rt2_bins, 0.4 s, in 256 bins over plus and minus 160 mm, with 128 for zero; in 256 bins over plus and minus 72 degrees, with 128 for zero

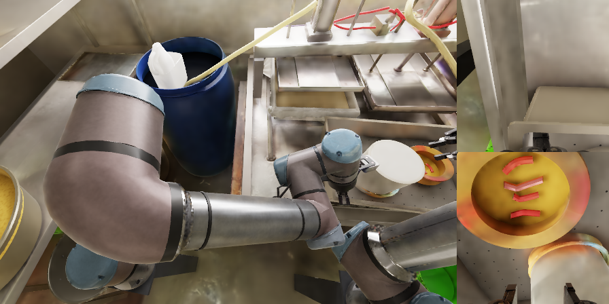R 468 -593 124, 2 69 -73, -99 12 8, 47. L 306 -302 64, 0 -39 -92, 100 0 0, 1. Camera 54 2 703, 50 14 -86, 15 -99 -7

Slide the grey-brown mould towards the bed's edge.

0 128 128 128 128 128 128 120 128 128 128 129 128 128 255
